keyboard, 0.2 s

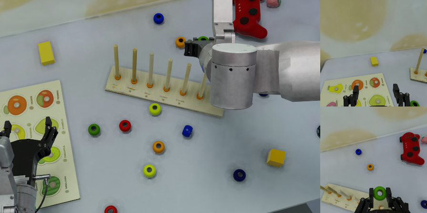R 86 666 435, -5 72 69, 100 4 2, 25. L -255 718 278, -10 25 96, 99 0 10, 70. Camera 842, 0 91 41, 100 0 0

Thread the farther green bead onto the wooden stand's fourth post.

R> a15 f4 s3 e2 x7
